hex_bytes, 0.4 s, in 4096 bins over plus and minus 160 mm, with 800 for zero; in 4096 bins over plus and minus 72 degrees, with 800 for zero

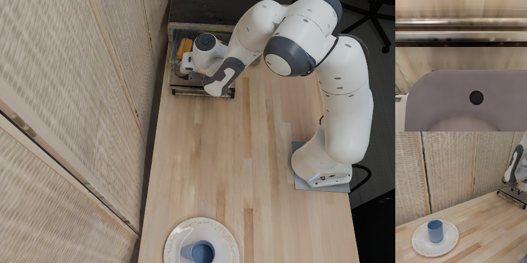R 31 1049 804, 1 96 27, -100 -1 6, 55. Camera 1127, 0 89 45, 100 0 0

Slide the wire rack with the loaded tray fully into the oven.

5537F78907FD75C7FD528
